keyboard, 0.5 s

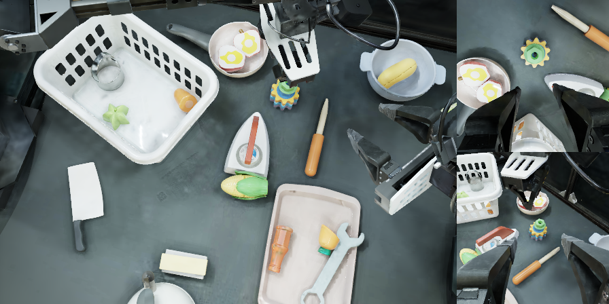R 191 509 205, -56 36 75, 79 -3 61, 49. L 86 590 337, 11 99 4, 27 1 -96, 37. Camera 719, 0 95 31, 100 0 0

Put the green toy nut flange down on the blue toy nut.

R> x1 L> a34 r32 s7
